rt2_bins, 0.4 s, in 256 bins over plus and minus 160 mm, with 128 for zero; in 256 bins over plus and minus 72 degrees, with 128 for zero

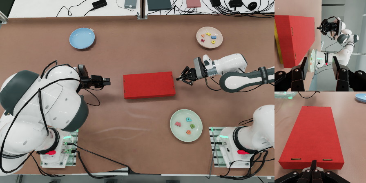R 364 -224 86, -4 80 -59, 100 6 1, 0. L 325 213 151, 7 -99 -12, 1 -12 99, 49. Camera -12 26 938, 33 2 -94, -1 -100 -2

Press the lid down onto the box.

0 125 167 137 118 128 128 255 128 128 128 128 128 128 112
